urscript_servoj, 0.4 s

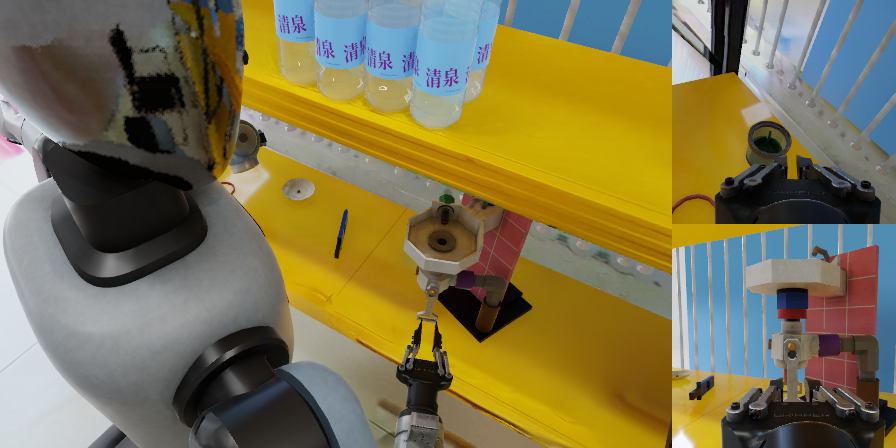R joints -67 43 -17 104 25 28 7, 393 -37 122, 75 66 0, 66 -75 0, 24. L joints 69 -15 -15 -102 -112 -26 -62, 423 642 108, 44 66 -61, 90 -36 25, 11. Camera -61 -361 924, 42 56 -71, 80 -60 0
servoj([-1.1671, 0.7546, -0.2930, 1.8134, 0.4278, 0.4875, 0.1300]) # right
rq_move(197) # right
servoj([1.2076, -0.2702, -0.2537, -1.7887, -1.9628, -0.4569, -1.0749]) # left
rq_move(227) # left

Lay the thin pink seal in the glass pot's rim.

rq_move(196) # right
servoj([1.4830, -0.4235, -0.3321, -1.8301, -1.6748, -0.7282, -0.9830]) # left
rq_move(97) # left
